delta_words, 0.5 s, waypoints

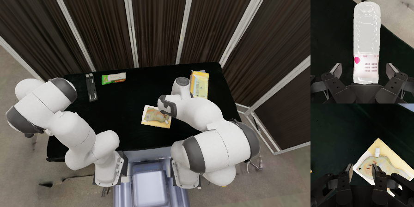R 137 1005 487, -2 100 -1, -86 -2 -51, 38. L -637 1074 441, -12 98 -13, -67 1 74, 85. Camera 1151, 1 88 47, 100 -1 0

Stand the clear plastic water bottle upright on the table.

R right 54 up 56 away 46 tipright 1 close 1 L left 12 down 43 near 3 tipaway 1 cw 1
